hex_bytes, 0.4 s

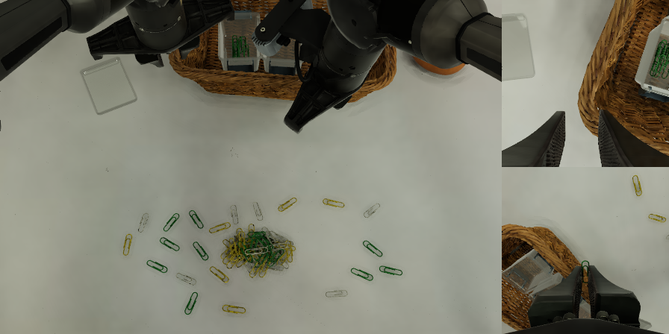R 83 606 381, -6 98 19, -64 11 -76, 6. L -107 598 438, -2 97 24, 96 -5 28, 23. Camera 724, -1 91 43, 100 1 0

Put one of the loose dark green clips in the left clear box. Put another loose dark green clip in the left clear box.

5C574A80685474DB2CFFF62B5E97BD8547425A6C41
